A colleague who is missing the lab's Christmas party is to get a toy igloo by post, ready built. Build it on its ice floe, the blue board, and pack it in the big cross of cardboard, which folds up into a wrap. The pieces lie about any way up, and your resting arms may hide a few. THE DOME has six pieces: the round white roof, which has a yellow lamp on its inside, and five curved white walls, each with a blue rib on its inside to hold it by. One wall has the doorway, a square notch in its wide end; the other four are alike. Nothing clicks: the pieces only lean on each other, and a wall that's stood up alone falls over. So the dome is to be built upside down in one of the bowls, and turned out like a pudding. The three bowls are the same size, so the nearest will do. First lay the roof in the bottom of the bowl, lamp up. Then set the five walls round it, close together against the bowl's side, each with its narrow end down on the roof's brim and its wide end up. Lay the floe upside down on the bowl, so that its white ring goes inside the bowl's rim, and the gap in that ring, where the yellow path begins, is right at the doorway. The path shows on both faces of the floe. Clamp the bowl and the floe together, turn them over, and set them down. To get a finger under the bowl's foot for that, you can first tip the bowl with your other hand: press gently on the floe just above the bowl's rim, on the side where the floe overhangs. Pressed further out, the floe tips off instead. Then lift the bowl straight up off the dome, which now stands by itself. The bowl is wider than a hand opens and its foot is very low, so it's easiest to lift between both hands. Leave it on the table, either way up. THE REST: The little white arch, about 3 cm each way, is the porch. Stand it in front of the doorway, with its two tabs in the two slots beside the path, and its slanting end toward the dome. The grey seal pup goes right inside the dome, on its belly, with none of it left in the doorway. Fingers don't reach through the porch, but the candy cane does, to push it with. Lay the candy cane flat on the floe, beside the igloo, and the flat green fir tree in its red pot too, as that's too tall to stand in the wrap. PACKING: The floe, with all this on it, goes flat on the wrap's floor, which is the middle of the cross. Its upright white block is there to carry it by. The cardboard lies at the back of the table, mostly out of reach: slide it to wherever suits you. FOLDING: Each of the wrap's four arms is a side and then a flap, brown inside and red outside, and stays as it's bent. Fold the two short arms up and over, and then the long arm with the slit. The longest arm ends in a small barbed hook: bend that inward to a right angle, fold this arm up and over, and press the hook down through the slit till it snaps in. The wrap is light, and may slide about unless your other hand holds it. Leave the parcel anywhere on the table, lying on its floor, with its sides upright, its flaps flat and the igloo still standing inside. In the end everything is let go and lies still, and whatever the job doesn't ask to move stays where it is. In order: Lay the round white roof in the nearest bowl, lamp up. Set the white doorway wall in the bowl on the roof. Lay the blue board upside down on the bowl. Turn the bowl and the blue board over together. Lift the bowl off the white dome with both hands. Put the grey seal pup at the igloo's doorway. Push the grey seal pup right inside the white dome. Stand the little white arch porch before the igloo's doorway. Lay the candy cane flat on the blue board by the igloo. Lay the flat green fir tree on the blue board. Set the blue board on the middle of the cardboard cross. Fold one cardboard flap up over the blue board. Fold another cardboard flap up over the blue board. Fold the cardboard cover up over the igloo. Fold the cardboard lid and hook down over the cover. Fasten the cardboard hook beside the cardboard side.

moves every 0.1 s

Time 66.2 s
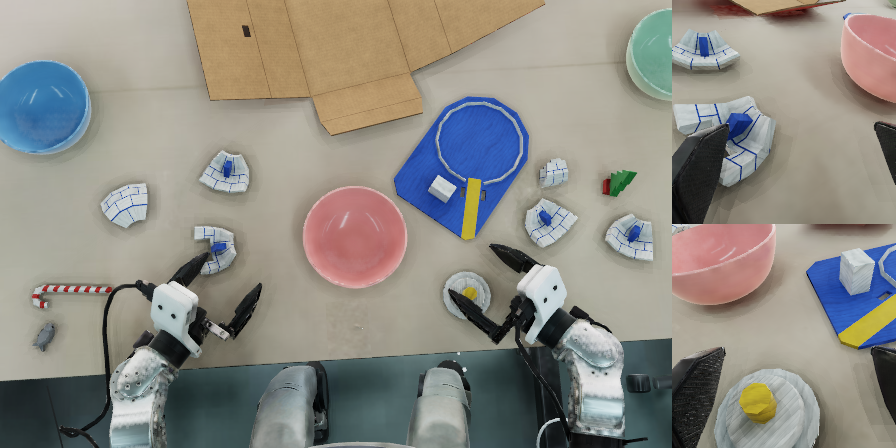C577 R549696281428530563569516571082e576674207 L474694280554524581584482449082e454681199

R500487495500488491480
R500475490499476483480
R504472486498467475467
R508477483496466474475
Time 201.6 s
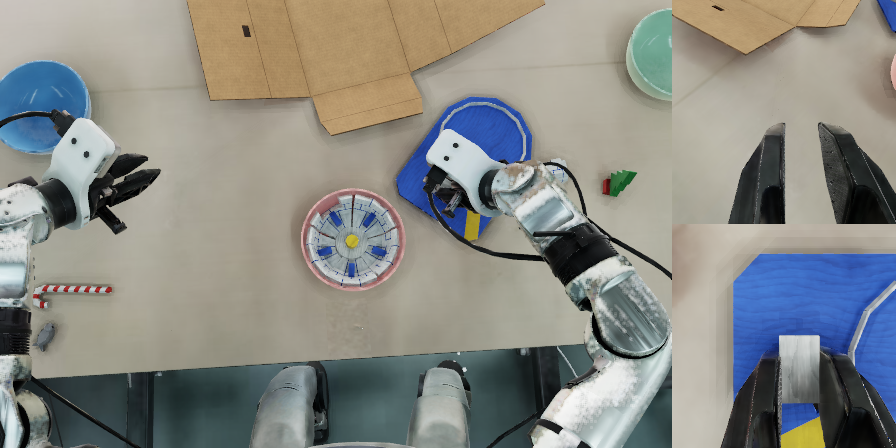C577 R541699309460587527558502581018e572639258 L458665306561559553570491429020e434634238

R499462501 L578495491492509473507
R496460504504498500490 L573493482491508470507
R494461506507496501490 L569491476490507468505
R491468515517489498490 L554490474492505469500
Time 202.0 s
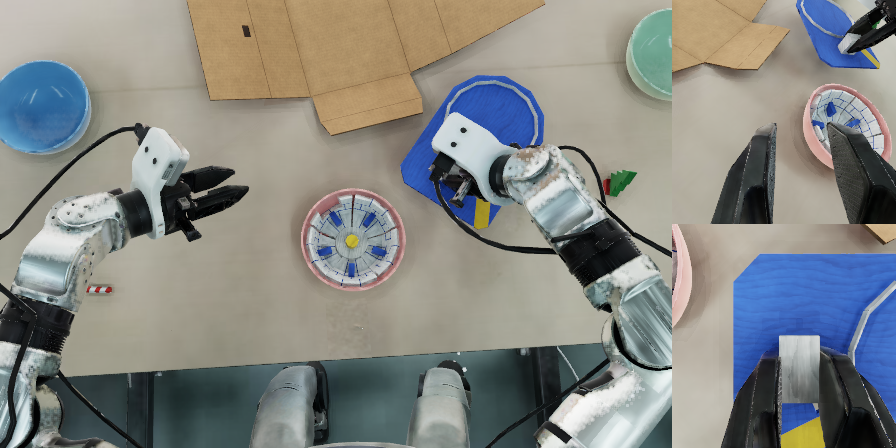C577 R541686310460586530555497583018e574633256 L482666301582539542556460427029e435638239

R488474522526484495490 L541487475493503472500e495519491
R480477524533478495490 L522488485497501482500e496514493
R475478521535476496490 L511485495501501491500
R468479512535475499490 L506487500503501497500
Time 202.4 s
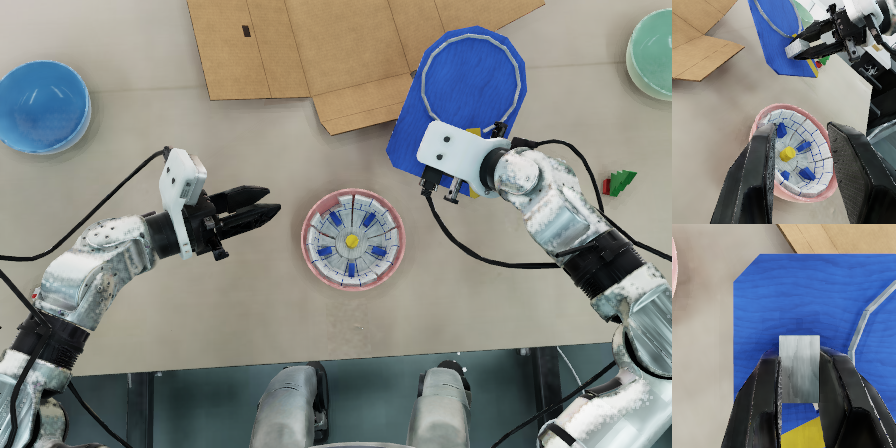C577 R535681316454575548533464587018e576633255 L489664296589524540546447429029e434642237

R463477505534474501490 L503494500
R458476494532472504490 L503495500
R455475487531471505490 L503495500
R457477479528473506490 L502495500
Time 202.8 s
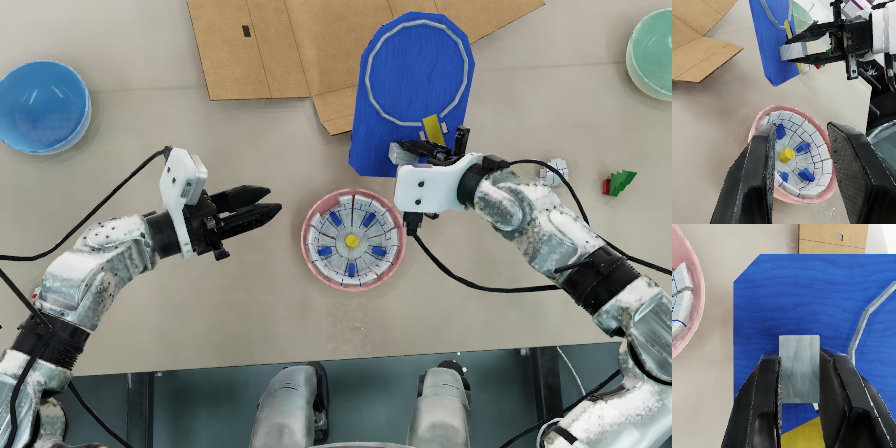C577 R522676313435554553508436576018e578636253 L489664296589524540546447429029e434643237

R460478474525474507490 L502495500e500507500
R468481473519478507490 L502495500e500508500
R473484474516481507490 L501496500
R483488484510489505490 L501495501
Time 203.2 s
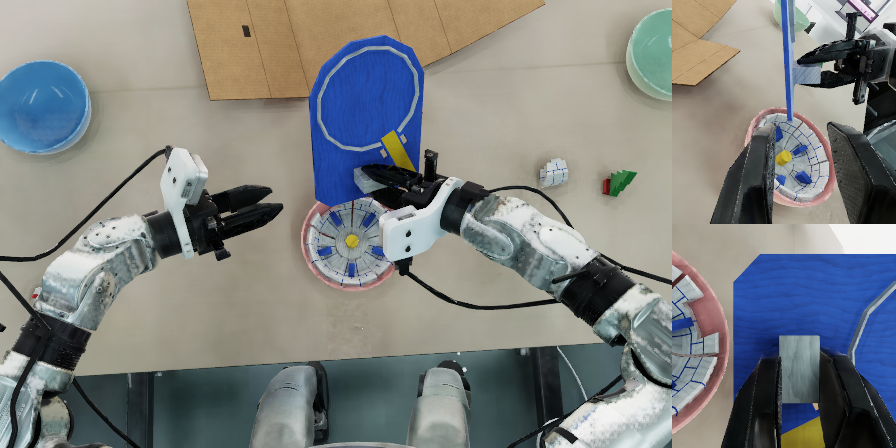C577 R513672304419539544495422562018e579638252 L490663296589523539545447429029e434644237

R491491492505495504490 L501498500
R496493499502499503490
R498493500502499502490
R498494501
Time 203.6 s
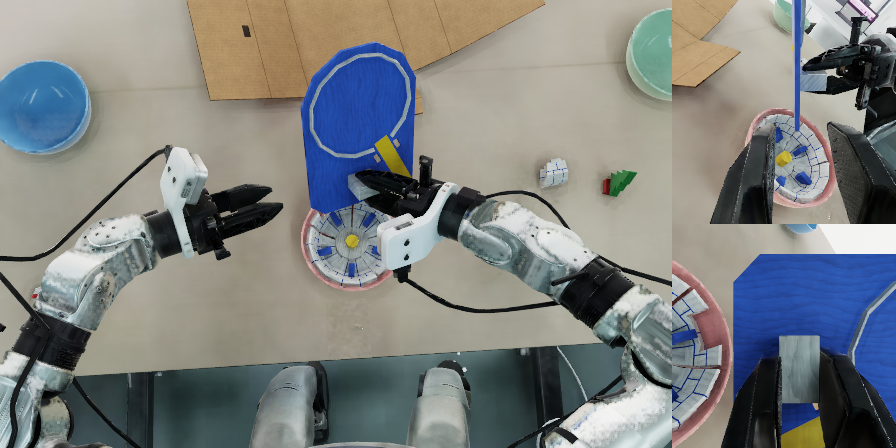C577 R511671303418538542495420560018e579638251 L490663296589523539545447428029e434644237

R498494501
R498494501
R498494501
R498494501
R498494501
R498494501
R499494501
R499494501
R499494501
R499494501
R499494501
R499495502
R498494502
R498494501
R498495501
R498495501
R498494501
R498494501
R498495501
R498495501
R499494502 L509503503500501499500
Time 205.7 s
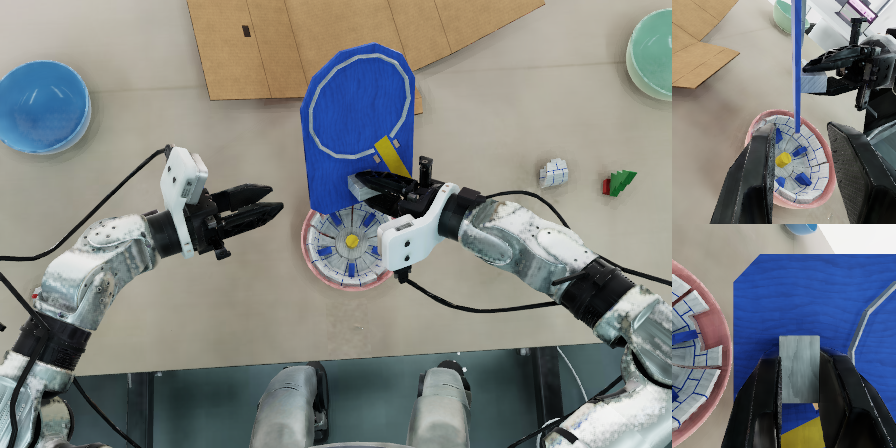C577 R511671303417538542494420560018e579638251 L490662296589522539545447428029e434645238

R498495502 L518506506499501498500
R498495501 L523509508499501497500
R498494501 L520508509
R498495501 L513505507500500499500
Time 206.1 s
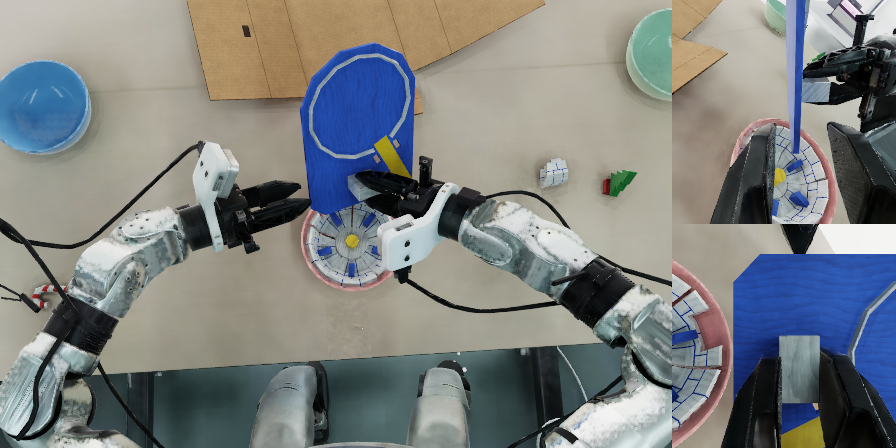C577 R511671303417538542494420560018e579638251 L498665298591520537541444428029e437649242

R499495502 L510503506e508511507
R498494501 L510503506e508511507
R498494501 L510501505501500499500
R498495501 L505500505
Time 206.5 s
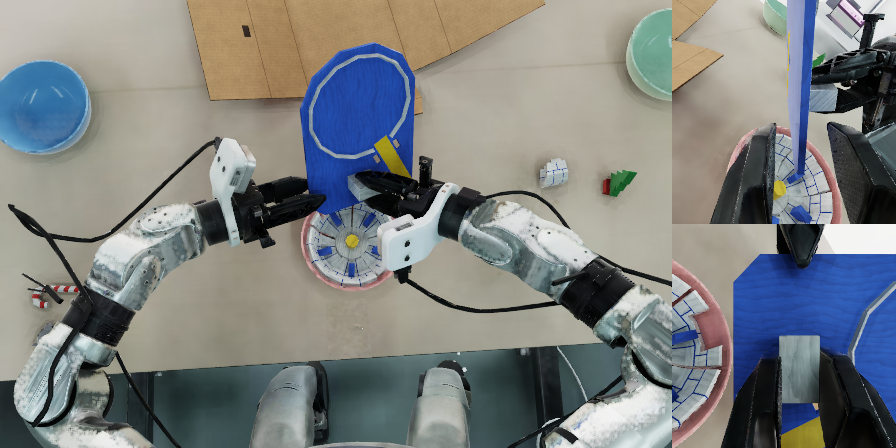C577 R511671303417538542494420560018e579638251 L502667300591519536541443428029e439652244

R499495502 L505500504
R498494501 L506500504
R498495501 L508499504
R498495501 L506498503
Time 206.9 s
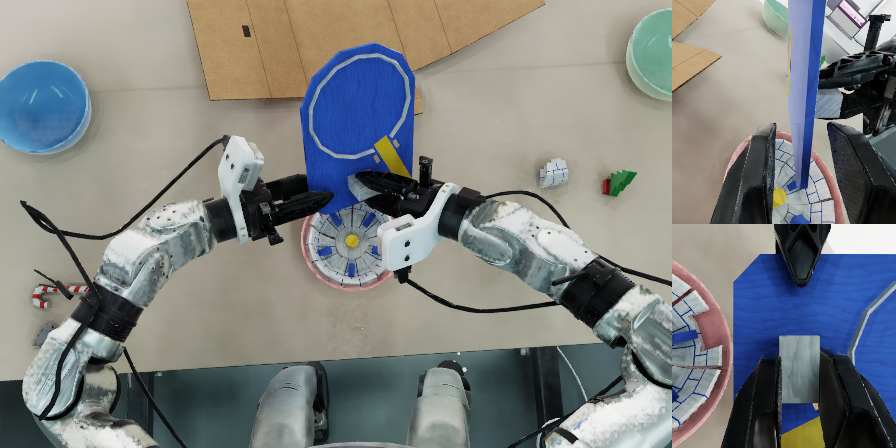C577 R511671303417538542494420560018e579638251 L504668301591519537540443429029e441654245

R499495502 L505499503
R498494501 L506500503
R498495501 L505499502
R498495501 L502499502
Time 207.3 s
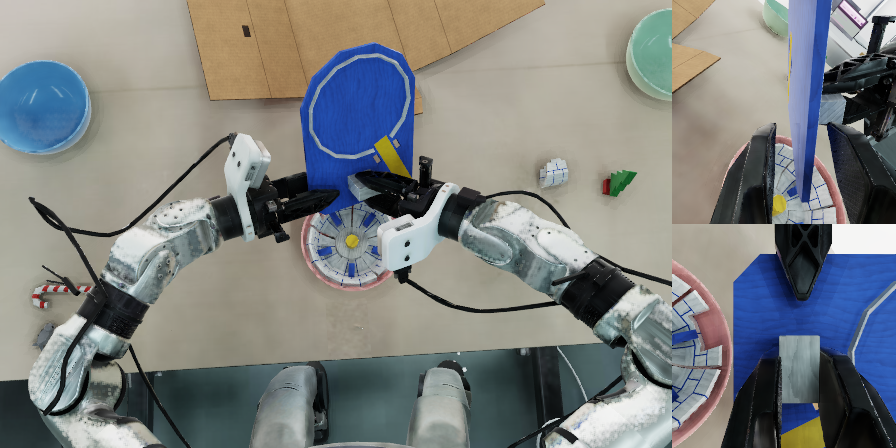C577 R511671303417538542494420560018e579638251 L505668301591519537541443429029e442654246

R498494501 L501498501501501501471
R498495501 L501498501501501500470
R498495501 L502498500501501500485e502503501
R499495502 L502498499
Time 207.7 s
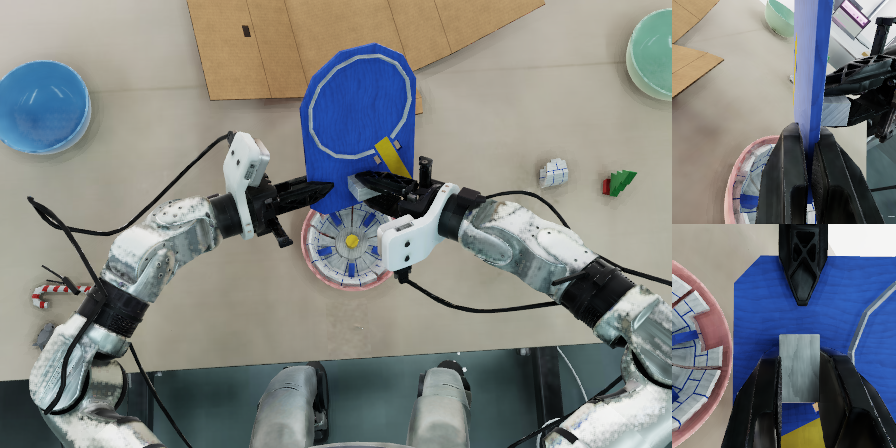C577 R511671302417538542494420560018e579638251 L505668302591519537541444428004e442654246

R498495502 L502498499
R498495502 L502498499
R498495501 L502499499
R498495501 L502499499
R498495501 L502499499
R498495501 L502498499
R498495502 L502498499
R499495502 L502499498
R499495502 L502499499
R498495501 L502499499
R498495501 L502499499
R498495501 L502499499
R498495501 L502499498
R498495501 L502499498
R498496501 L502499499
R499496501 L502499499
R499496501 L502499499
R498496501 L502499499
R499495502 L502499498
R499495502 L501499499
R498495501 L501499499
R498496501 L501499499
R498496501 L501499498
R498496501
R498496501 L501499498
R498496501 L501499499
R498496501
R498496501501500502517
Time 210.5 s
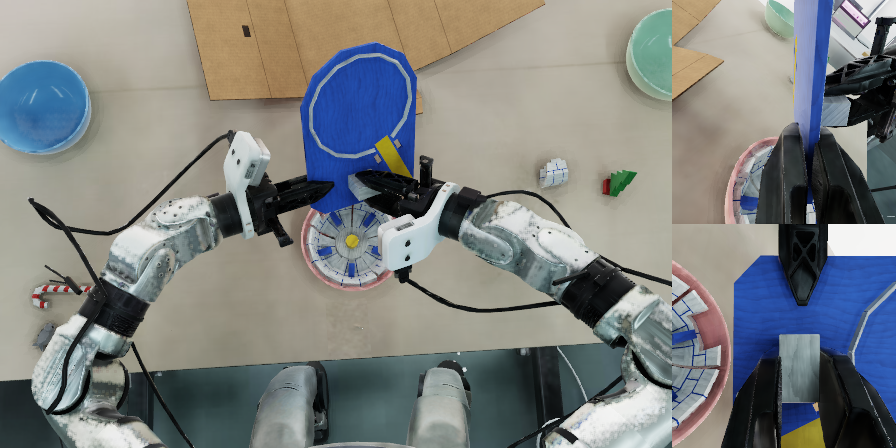C577 R511671303417537542494420560020e579638251 L505668302591519537541444428004e442655246

R498496501501500502517
R498497500501500502513
hold
L499499501
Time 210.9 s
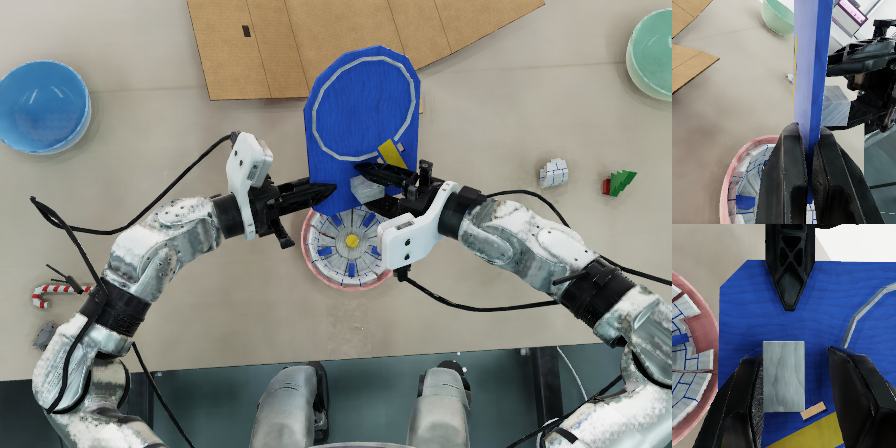C577 R511670303417535543496419558034e579638251 L506668301591519536540444428004e442655247

hold
hold
R500501499499500500506
R500501500499500500506
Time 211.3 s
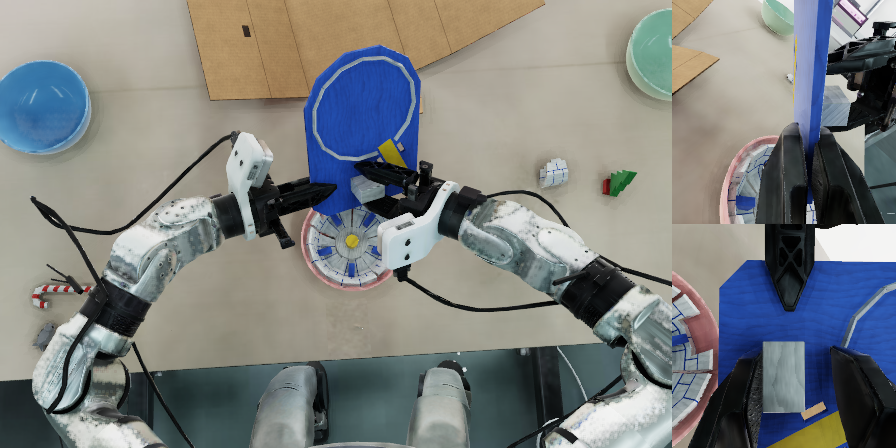C577 R511670303417535543496419558038e579638251 L506668301591519536540444428004e442655247

hold
hold
hold
hold
R501500499
